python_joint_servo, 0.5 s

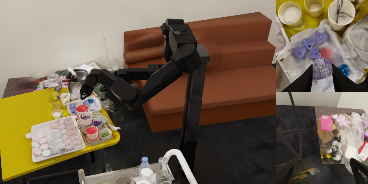R joints -5 8 0 -86 -1 0 35, 602 -267 -58, 83 -9 -56, -2 -99 13, 99. L joints 60 -16 -68 77 54 44 -70, 703 74 95, 46 -6 -88, -16 -99 -1, 34. Torso joints 13. Base. Camera 510 1690 1216, -7 -82 -56, -100 9 0
right.servo_j([-0.089, 0.137, 0.000, -1.500, -0.009, -0.006, 0.614])
right.gripper.move(0.099)
left.servo_j([1.052, -0.286, -1.182, 1.337, 0.937, 0.762, -1.214])
left.gripper.move(0.034)
torso.move(0.013)
base.move(0.000, 0.000, 0.000)

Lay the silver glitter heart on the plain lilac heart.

left.servo_j([1.047, -0.301, -1.267, 1.472, 0.930, 1.025, -1.257])
left.gripper.move(0.023)
